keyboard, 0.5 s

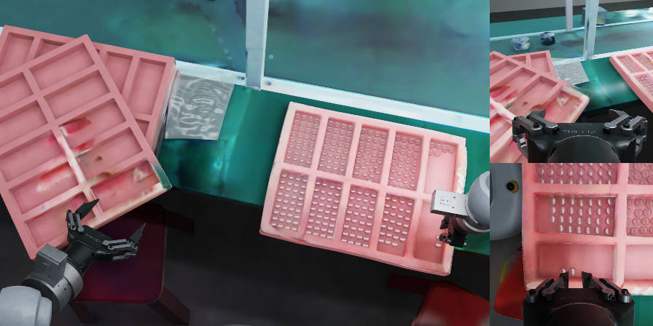R 422 1217 238, 0 100 1, 22 -1 98, 20. L -236 1074 253, 37 59 72, 89 1 -46, 102. Camera 1249, 0 95 31, 100 0 0

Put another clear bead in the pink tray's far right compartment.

R> f11 x1
